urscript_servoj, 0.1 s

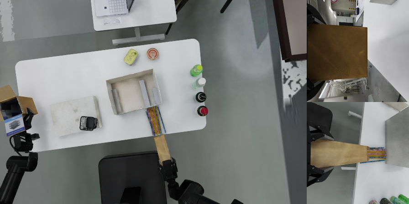R joints -42 -99 112 -145 -75 0 -42, 192 -288 117, 50 8 -86, 14 -99 -1, 66. L joints -19 62 -47 -79 -107 16 -24, 579 506 171, 93 27 -26, -28 96 0, 104. Camera 470 -233 1366, 6 -2 -100, -11 -99 1
servoj([-0.7383, -1.7231, 1.9587, -2.5281, -1.3148, 0.0009, -0.7252]) # right
rq_move(98) # right
servoj([-0.3313, 1.0826, -0.8284, -1.3792, -1.8757, 0.2773, -0.4161]) # left
rq_move(7) # left

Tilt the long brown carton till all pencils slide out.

servoj([-0.7327, -1.7295, 1.9618, -2.5288, -1.3136, 0.0012, -0.7225]) # right
rq_move(159) # right
rq_move(104) # left
